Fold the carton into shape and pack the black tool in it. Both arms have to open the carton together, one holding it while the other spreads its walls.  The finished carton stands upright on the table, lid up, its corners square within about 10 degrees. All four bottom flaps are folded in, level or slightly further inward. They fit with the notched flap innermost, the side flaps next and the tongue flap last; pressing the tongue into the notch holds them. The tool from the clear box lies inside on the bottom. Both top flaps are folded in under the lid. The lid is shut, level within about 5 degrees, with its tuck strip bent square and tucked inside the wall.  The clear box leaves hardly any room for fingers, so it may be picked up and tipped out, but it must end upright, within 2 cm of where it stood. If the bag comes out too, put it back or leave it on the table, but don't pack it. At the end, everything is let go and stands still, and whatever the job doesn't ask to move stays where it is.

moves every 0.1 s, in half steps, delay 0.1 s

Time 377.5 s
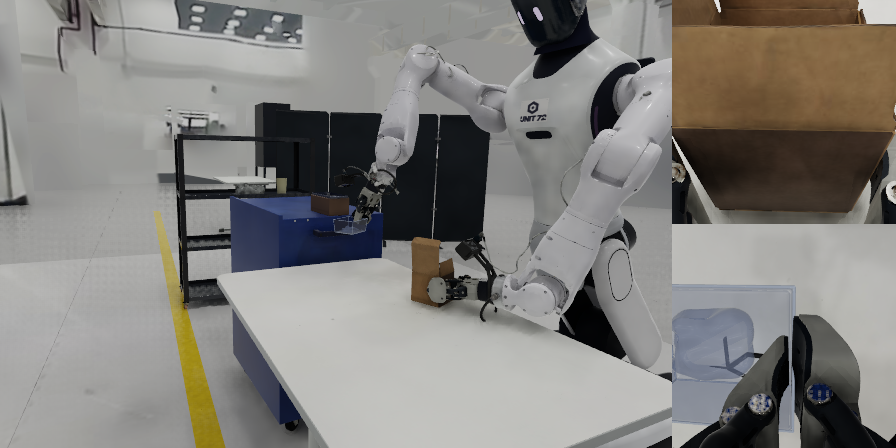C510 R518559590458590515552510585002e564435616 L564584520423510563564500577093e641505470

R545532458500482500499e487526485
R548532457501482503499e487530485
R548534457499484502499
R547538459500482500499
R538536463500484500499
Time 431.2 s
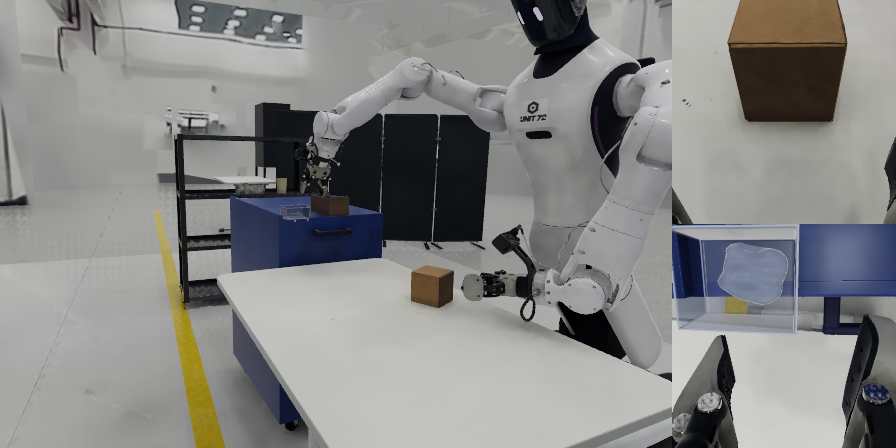C510 R479538623471589534588511547060e562443623 L580577505423510563564501577114e650495455

done
